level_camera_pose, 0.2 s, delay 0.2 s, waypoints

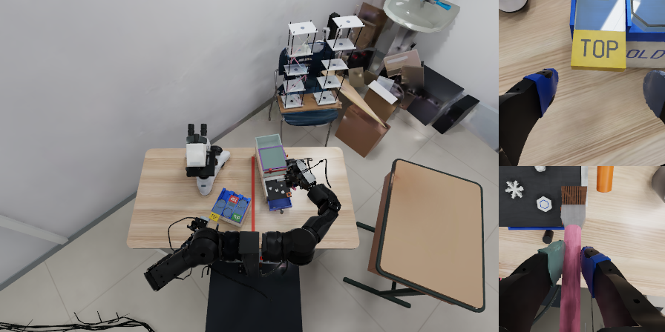R 182 1161 507, 0 100 -1, 99 0 16, 13. L -213 1242 353, 32 57 75, 92 0 -39, 66. Camera 1354, -2 88 47, 100 2 0
R546790377500600499599500516013 L447810338532557575592500461066

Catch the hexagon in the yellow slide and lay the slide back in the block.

R545790377500600499599500516000 L449815344532557575592500461056
